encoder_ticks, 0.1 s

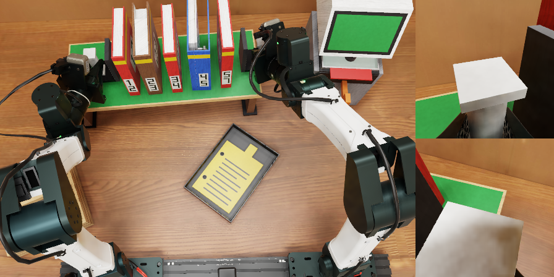R joints 15 107 72 -2 -5 -4, 507 -106 173, 76 28 -58, 35 -94 0, 24. L joints 16 105 46 47 30 6, 485 300 185, 95 -24 -17, -25 -97 0, 24. Camera 16 22 931, 34 1 -94, -3 -100 -2
2217,3260,2867,2030,1993,2003,24,2226,3238,2572,2582,2385,2115,24

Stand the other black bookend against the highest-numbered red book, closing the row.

2221,3261,2866,2031,1999,2005,0,2226,3238,2572,2582,2385,2115,0
